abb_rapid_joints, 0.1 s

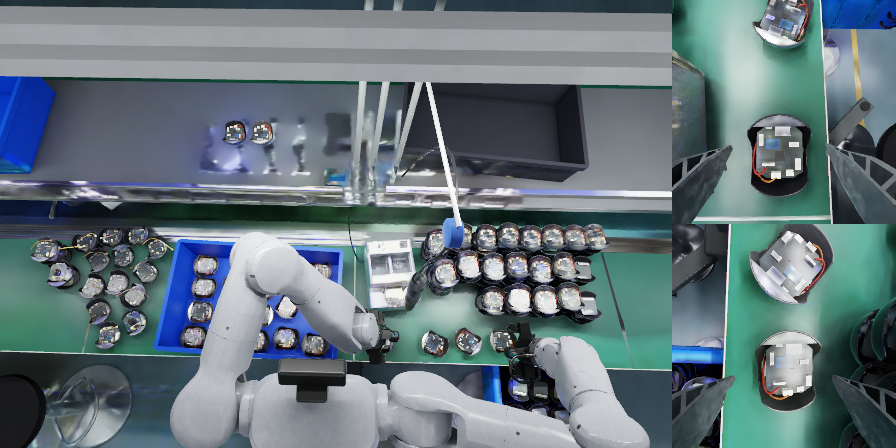R joints -67 27 6 -100 3 -27 18, 148 -527 66, 20 15 -97, 98 7 21, 79. L joints 160 106 -140 -115 -123 14 22, 155 -162 64, 0 -36 -93, -100 0 0, 80. Camera 71 -45 1254, 35 2 -94, 2 -100 -1
T_ROB_R: MoveAbsJ [-66.9,27.2,6.1,-99.5,2.5,-27.2,17.5], vmax, fine, tool0;
T_ROB_R: g_MoveTo 79.2;
T_ROB_L: MoveAbsJ [160.1,105.7,-139.8,-115.5,-122.8,14.3,22.3], vmax, fine, tool0;
T_ROB_L: g_MoveTo 79.6;

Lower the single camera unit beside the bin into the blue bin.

T_ROB_R: g_MoveTo 79.6;
T_ROB_L: MoveAbsJ [162.2,106.7,-138.0,-114.1,-121.5,13.4,22.3], vmax, fine, tool0;
T_ROB_L: g_MoveTo 80.0;
